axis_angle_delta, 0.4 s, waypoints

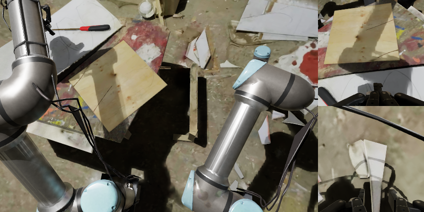R 671 -414 59, -21 -16 -97, 78 57 -26, 45. L 581 540 623, -18 -39 -90, -72 68 -15, 0. Camera 74 -3 1333, 32 10 -94, 12 -99 -7

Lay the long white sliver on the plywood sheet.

right position: -1.0 -0.3 -3.7; rotation: 0.06 0.18 -0.98 1.6; gripper: 4.4
left position: 0.0 0.0 0.0; rotation: 0.94 -0.31 -0.17 0.1
